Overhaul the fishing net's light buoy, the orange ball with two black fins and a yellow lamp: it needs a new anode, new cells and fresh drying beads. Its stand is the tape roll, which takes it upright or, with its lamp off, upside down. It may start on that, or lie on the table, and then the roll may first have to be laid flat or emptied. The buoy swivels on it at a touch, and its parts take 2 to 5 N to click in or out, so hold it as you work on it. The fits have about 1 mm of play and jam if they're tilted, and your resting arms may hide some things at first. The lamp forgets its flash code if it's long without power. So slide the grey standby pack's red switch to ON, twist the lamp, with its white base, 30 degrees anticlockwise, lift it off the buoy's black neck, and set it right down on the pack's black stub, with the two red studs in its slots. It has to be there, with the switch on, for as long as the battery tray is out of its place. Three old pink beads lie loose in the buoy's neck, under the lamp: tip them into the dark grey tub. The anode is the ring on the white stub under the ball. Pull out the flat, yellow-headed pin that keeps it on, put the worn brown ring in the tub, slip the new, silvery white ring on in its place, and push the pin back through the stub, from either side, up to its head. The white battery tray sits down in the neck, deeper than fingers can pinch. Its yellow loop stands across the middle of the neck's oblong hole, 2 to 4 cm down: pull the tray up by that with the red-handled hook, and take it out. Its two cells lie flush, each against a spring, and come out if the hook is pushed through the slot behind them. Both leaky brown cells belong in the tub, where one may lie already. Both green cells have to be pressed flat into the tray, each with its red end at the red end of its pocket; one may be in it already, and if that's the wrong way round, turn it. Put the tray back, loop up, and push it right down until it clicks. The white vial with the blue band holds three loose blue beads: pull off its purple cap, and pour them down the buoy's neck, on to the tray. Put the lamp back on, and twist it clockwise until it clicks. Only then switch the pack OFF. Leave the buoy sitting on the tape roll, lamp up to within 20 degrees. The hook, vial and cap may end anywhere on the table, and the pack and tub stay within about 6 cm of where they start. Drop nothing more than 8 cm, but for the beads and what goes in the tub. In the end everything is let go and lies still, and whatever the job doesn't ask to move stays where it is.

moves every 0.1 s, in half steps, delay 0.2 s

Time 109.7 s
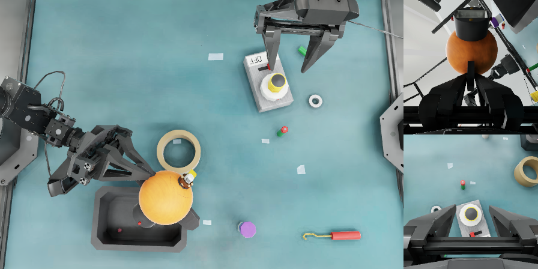C578 R547654317496572431400495501054 L482654266589502454529575559009

L484486470533500479491
L482486468533500479491
L484488470531500480491
L485488473526502483491
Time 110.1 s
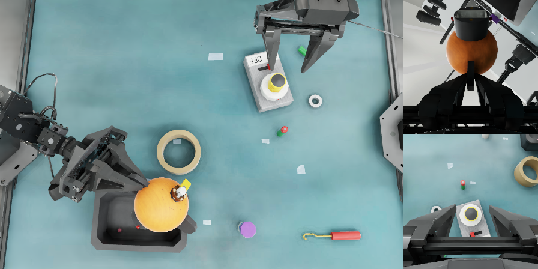C578 R547654317496572431400495501054 L480653261589502454538554575009

L487488480521500485491
L491490487511500491491
L493492488511500493491
L492490485514502489491
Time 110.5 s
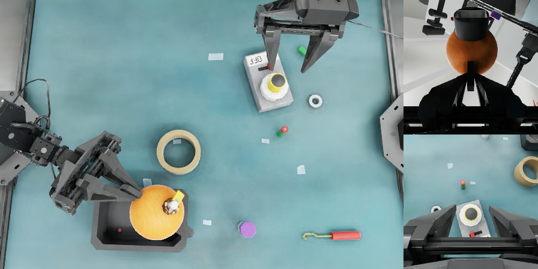C578 R547654317496572431400495501054 L478653258589502454542539582009

L491488483516502488491
L489488480516502488491
L492490485509500492491
L497490491
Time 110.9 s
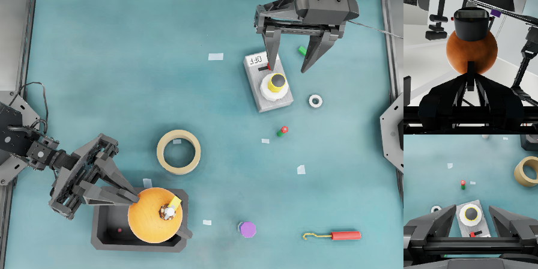C578 R547654317496572431400495501054 L477652256589502454544527586009

L499492496
L499492498
L499492498
L497492495
